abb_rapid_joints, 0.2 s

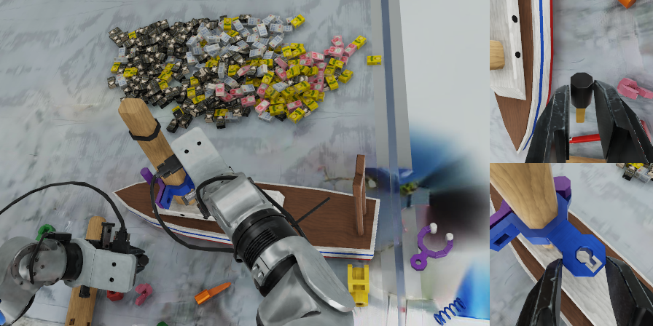R joints -49 -4 36 33 28 39 2, 366 42 103, 54 46 -70, 65 -76 0, 30. L joints -5 32 -5 3 44 -17 -57, 257 145 68, 38 -42 -82, -88 12 -47, 16. Camera 0 -198 717, 53 25 -81, 14 -97 -21
T_ROB_R: MoveAbsJ [-48.6,-3.9,36.4,33.5,27.6,38.5,1.8], vmax, fine, tool0;
T_ROB_R: g_MoveTo 30.0;
T_ROB_L: MoveAbsJ [-5.1,32.1,-4.6,2.9,43.8,-16.6,-56.8], vmax, fine, tool0;
T_ROB_L: g_MoveTo 15.6;

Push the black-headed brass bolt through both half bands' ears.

T_ROB_R: g_MoveTo 0.0;
T_ROB_L: MoveAbsJ [-3.4,29.9,0.0,3.8,37.7,-12.6,-57.4], vmax, fine, tool0;
T_ROB_L: g_MoveTo 0.0;
